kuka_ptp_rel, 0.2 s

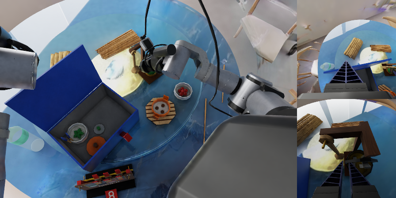R joints -29 -45 10 -94 -28 64 -57, 547 -364 111, 71 -10 -70, -17 -98 -4, 19. L joints -107 34 -64 -50 66 68 50, 663 45 379, 72 -9 -69, -13 -99 1, 0. Camera 161 37 825, 31 -34 -89, -74 -67 0

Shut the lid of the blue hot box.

R: PTP_REL {A1 -0.09, A2 0.06, A3 0.05, A4 0.07, A5 0.03, A6 -0.04, A7 -0.01}
R: GRIP(20.1)
L: PTP_REL {A1 0.36, A2 -2.69, A3 -0.10, A4 5.25, A5 0.03, A6 -2.29, A7 2.39}
